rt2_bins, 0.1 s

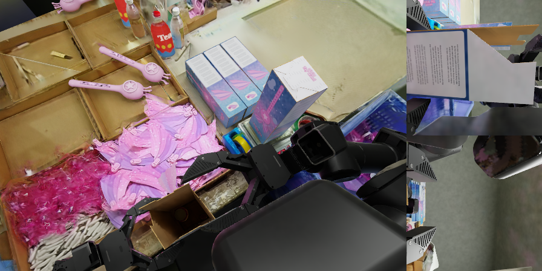R 177 59 447, 2 96 28, 100 -3 1, 72. L 177 111 241, 1 -99 -17, -100 -1 0, 97. Camera 156 53 780, 32 -17 -93, -46 -89 0

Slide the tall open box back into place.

0 128 123 128 130 126 127 85 128 129 127 128 128 128 0
